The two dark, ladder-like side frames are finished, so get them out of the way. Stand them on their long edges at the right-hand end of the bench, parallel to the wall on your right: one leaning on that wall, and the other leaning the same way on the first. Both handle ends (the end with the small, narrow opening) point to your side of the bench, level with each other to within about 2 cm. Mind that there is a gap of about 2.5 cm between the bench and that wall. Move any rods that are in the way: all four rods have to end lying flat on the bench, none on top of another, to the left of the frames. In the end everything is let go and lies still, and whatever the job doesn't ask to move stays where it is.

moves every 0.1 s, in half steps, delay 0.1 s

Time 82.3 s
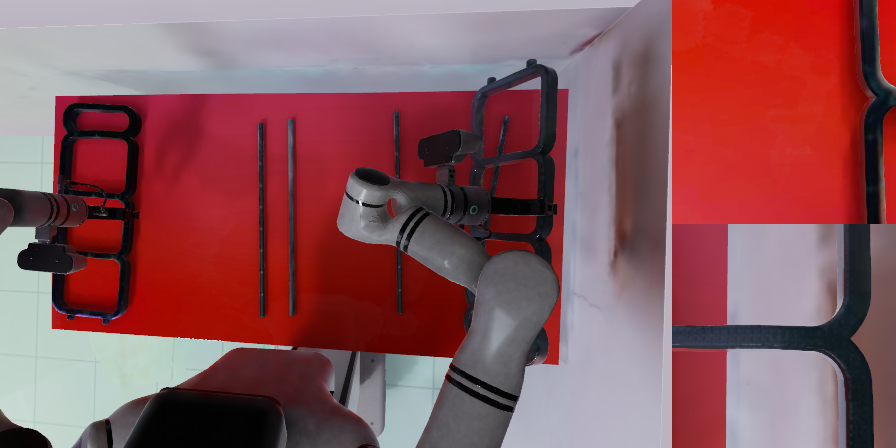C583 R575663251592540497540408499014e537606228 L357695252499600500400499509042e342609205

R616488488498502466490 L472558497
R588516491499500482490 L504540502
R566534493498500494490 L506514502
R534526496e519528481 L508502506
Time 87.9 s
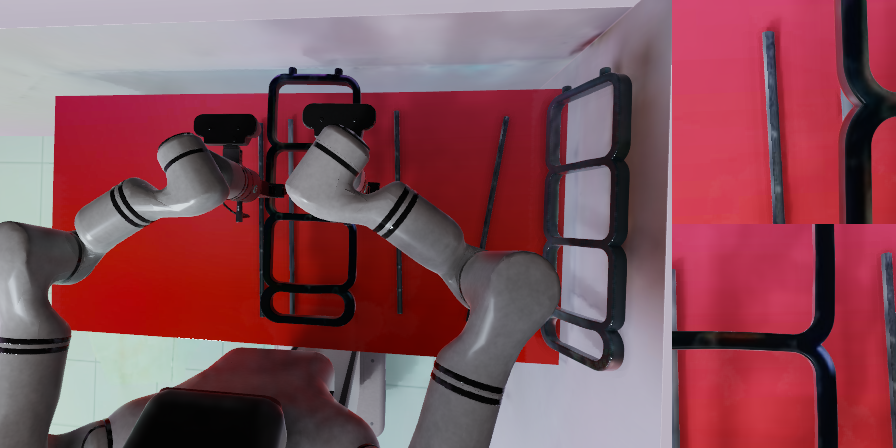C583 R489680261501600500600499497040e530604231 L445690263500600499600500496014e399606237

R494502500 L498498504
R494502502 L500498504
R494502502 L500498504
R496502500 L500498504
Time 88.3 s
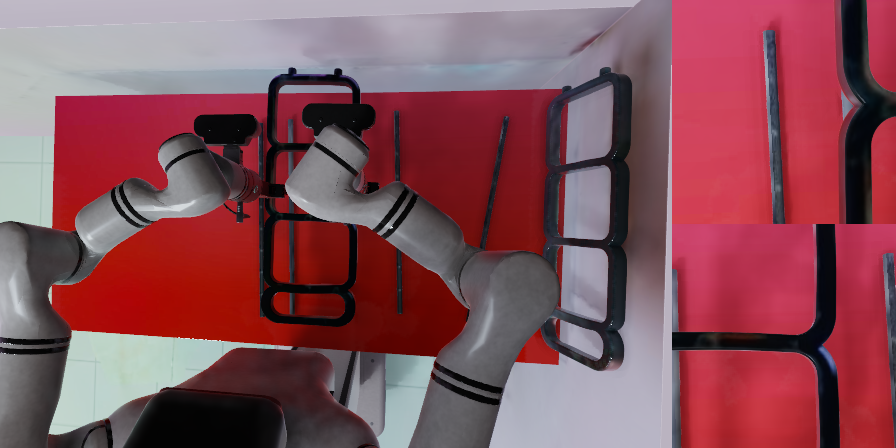C583 R488680262500600500600500497040e530604231 L445690263500600499600500496014e400606237

hold
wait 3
R500518500498502506500
R498534500497502512500
R502544498497502510500
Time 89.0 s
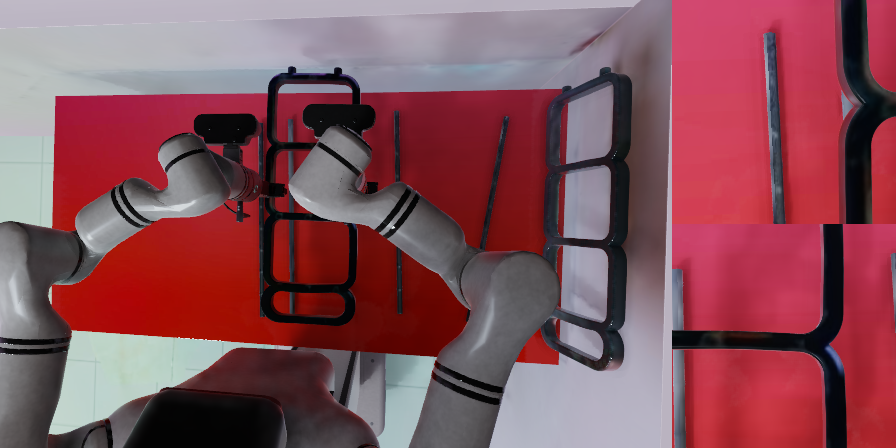C583 R488683262497600499600503497040e531605231 L445690263500600500600500496014e400606237

R498542498498500508500
R498540498
R500538498
R498522498500502500460
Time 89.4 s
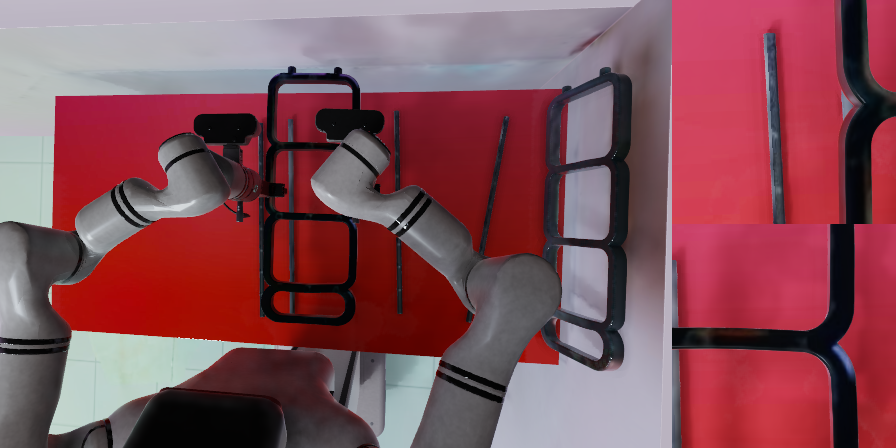C583 R487691262493600499600507497040e533610229 L445690263500600500600500497014e400606237

R500510498500502500460
R500502500500500500472
R504502498498500500485
R504500498498500500485
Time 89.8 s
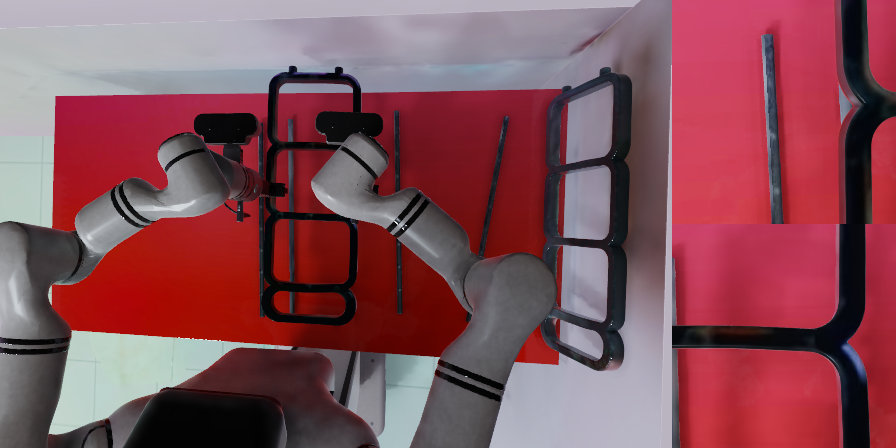C583 R487693262492600499600508497015e533612228 L445690263500600500600500496014e400606237

R504500498500502500485
R504500500
R504500502
R504500502
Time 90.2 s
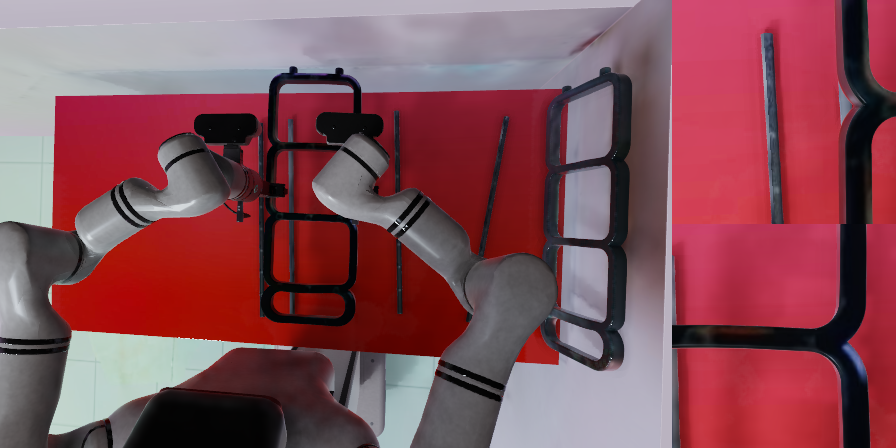C583 R487693261492600498600508496015e533612228 L445690263500600500600500496014e400606237

hold
hold
L498500500500500500529
L498500500500500500529
L496470500500500500524
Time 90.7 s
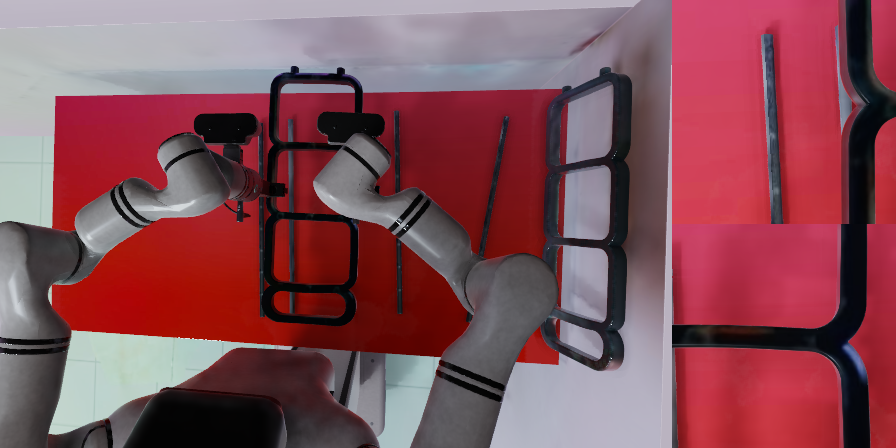C583 R488693261493600498600507496015e533612228 L445690263500600500600500496027e399606237

R494498498 L500438498500500500507
R522490495499498488490 L462428502500500498507
R554480493499498476490 L422436502500502498506
R590466491500498460490 L382454504500498500511
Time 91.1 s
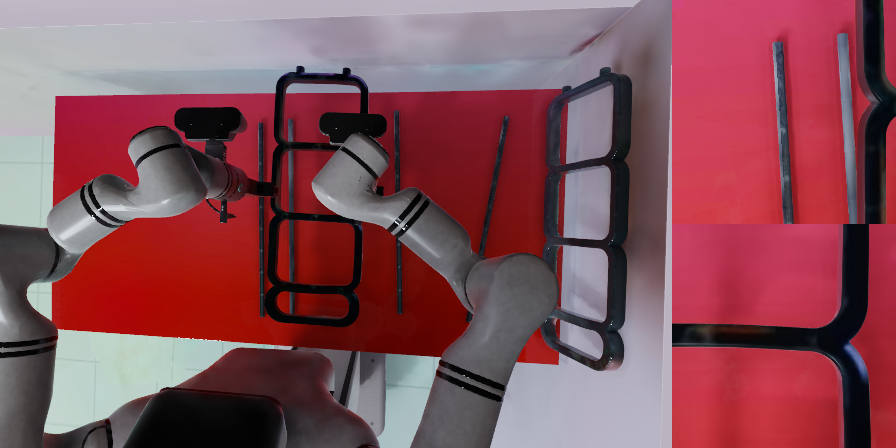C583 R491692260498600498600501496015e533610229 L440679263500600499600500496045e394601237

R612458490500498452490 L374464503500498500508
R624452488499498448490 L370472501500498500512
R626450489499498446490 L374472501500498500508
R626450487499498446490 L398478499500498500508e426498468
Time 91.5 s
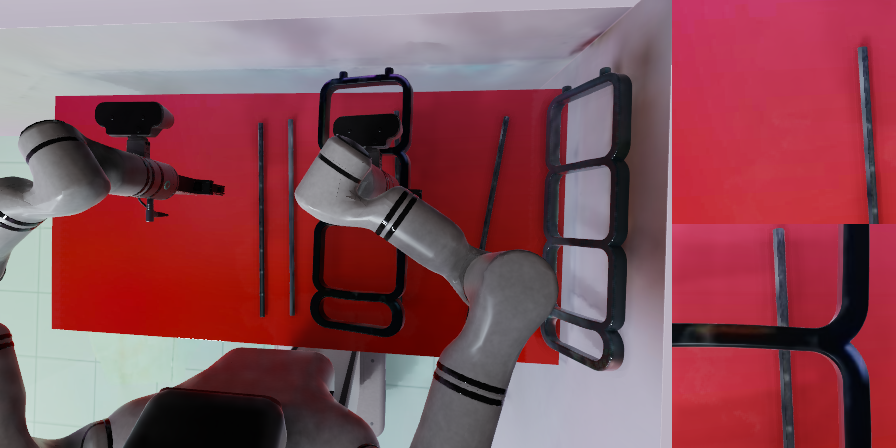C583 R514684258532595496595468497015e531604231 L415672263500600499600500496058e374597234

R624452488499498448490 L420482500500498500505e447502473
R626452487499498446490 L462492498
R626450487499498446490 L488496501
R624450488499498446490 L504498500
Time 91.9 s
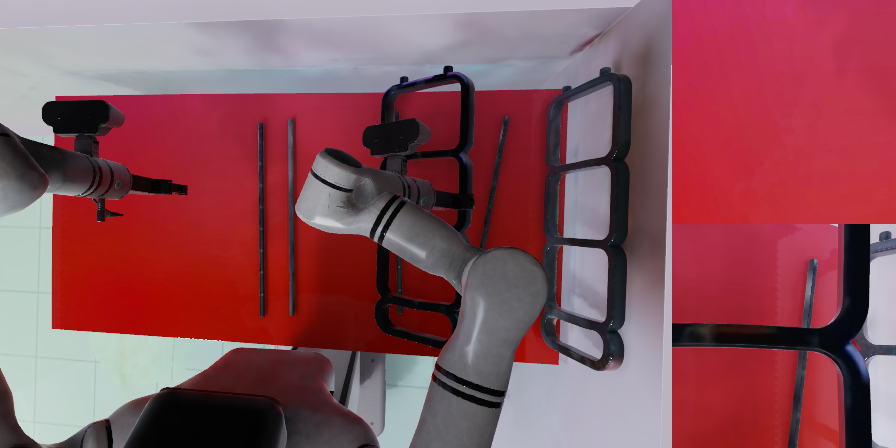C583 R541674255565576496576435498014e530601231 L401669263499600499600501497064e364597229

R623452486499500446490 L504500500
R623452484499500446490e508502498 L506500500
R621452484499498446490e512510495 L506500500
R614470488500498456490 L504500500
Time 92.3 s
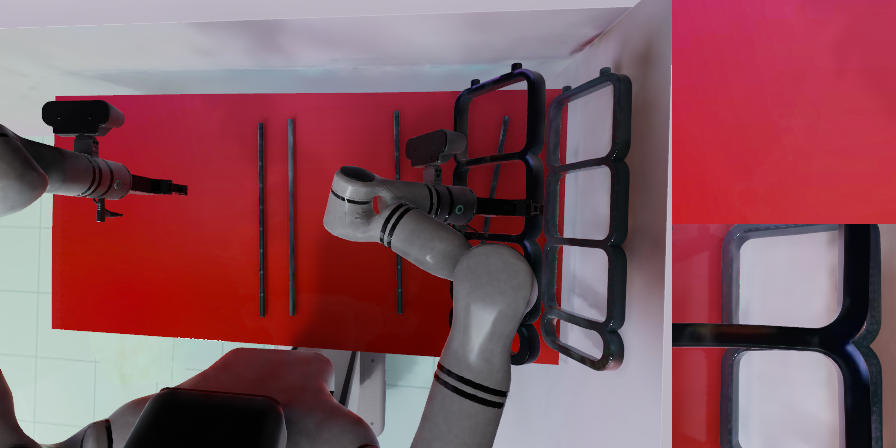C583 R566665252589545496545411499014e532603231 L401669263499600499600501497064e364597229

R606488489498500466490
R580516490499500482490
R560532495e533542476
R530526498e523532481
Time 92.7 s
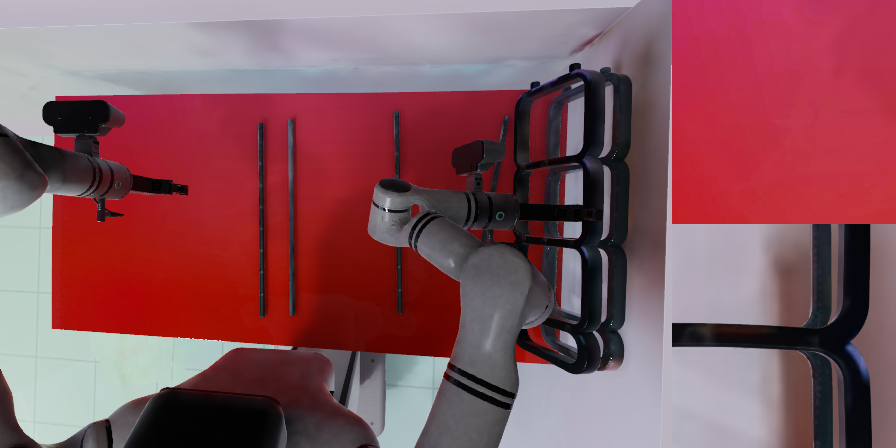C583 R585664250596527497527404499014e536607228 L402669263500600499600500497064e364597229

R512508495
hold
hold
hold
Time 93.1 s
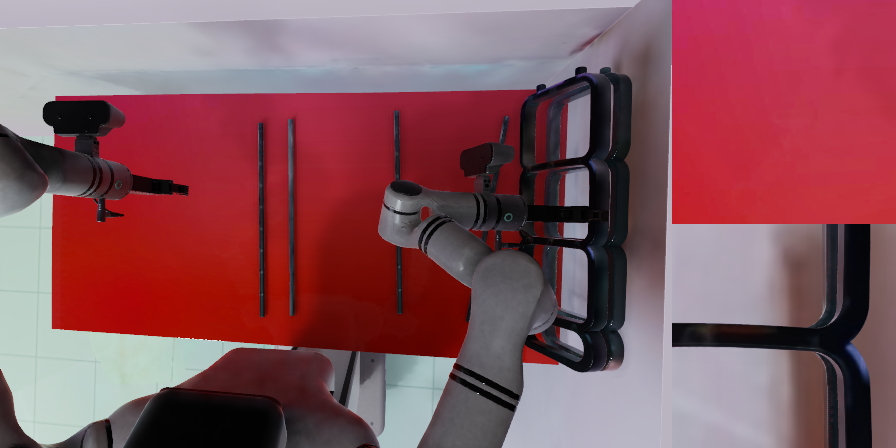C583 R588666250596527497527404499014e538611226 L402669263500600499600500496064e364597229

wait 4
R504506502498502496490
R508510502496502492490
R508514502496502492490
R508516500498502492490e489542489
R504510500e497532488
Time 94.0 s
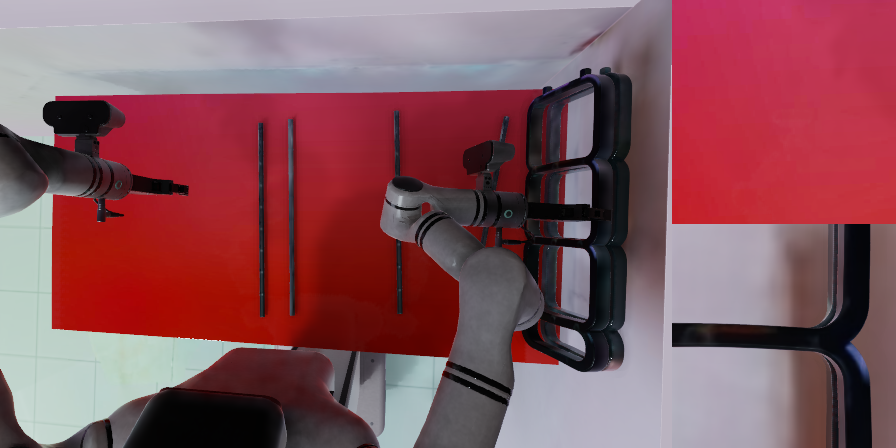C583 R590667250598521494521402501014e536615226 L402669263500600499600500496064e364597229

R502506496
R500500498
hold
hold
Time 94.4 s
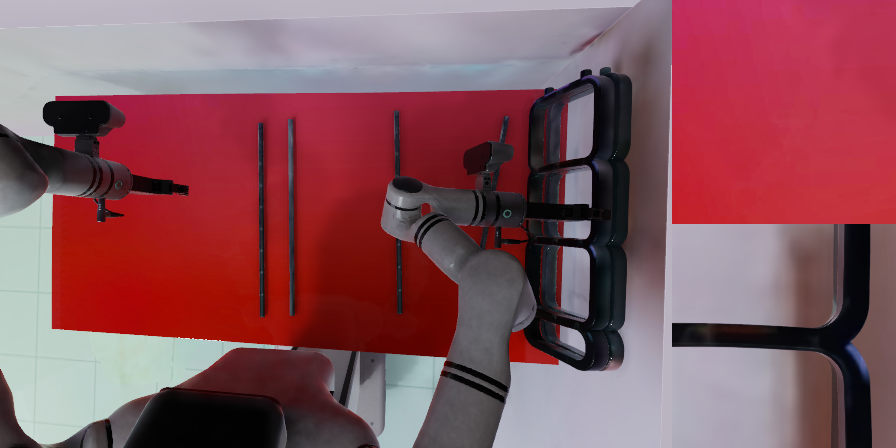C583 R590668250598520494520402501014e536618225 L402669263500600499600500496064e364597229

R500500500500500500523
R500500500500500500523
R470492502500500500528
R440484505500500500512
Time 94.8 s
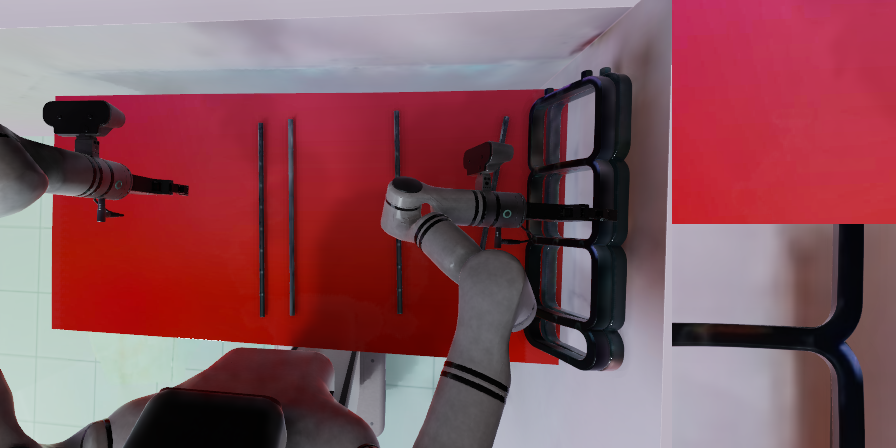C583 R589667249598519493519402501038e534618226 L402669263500600499600500496064e364597229

R410480511500498502518e453508514
R398474509498500502514e443506517
R408476509498498502517
R420482508500498502510
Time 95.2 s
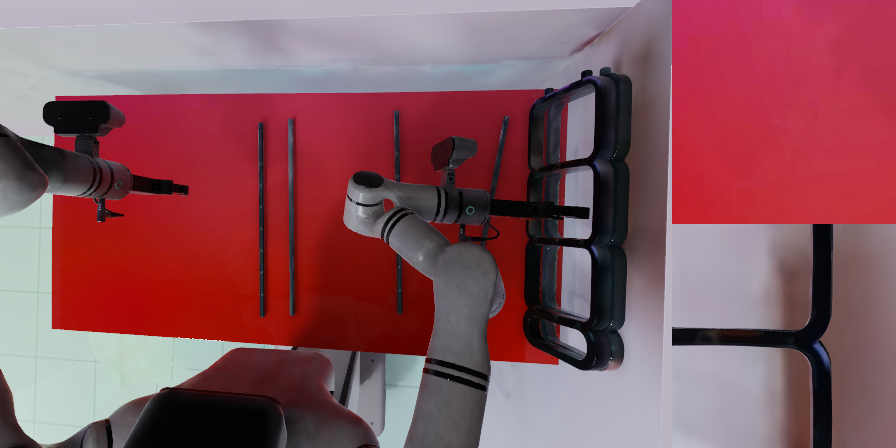C583 R573662251598520493520402501057e527618228 L402669263500600499600500496064e364597229

R456492502500498500506
R482500503
hold
hold
